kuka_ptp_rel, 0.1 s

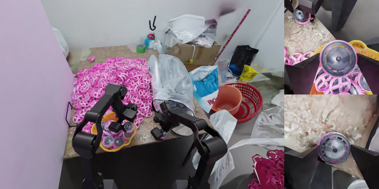R joints 18 103 62 -38 -5 -20, 329 -110 29, 16 15 -98, 61 -79 -2, 56. L joints -14 107 93 -84 22 107, 293 92 147, -21 -34 -92, -87 50 1, 62. Camera -124 31 836, 69 -1 -72, 0 -100 2

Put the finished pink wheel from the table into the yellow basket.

R: PTP_REL {A1 -0.08, A2 0.04, A3 0.03, A4 -0.06, A5 -0.38, A6 -0.01}
R: GRIP(71.1)
L: PTP_REL {A1 0.60, A2 -0.53, A3 -1.69, A4 0.91, A5 -0.08, A6 0.65}
L: GRIP(57.6)
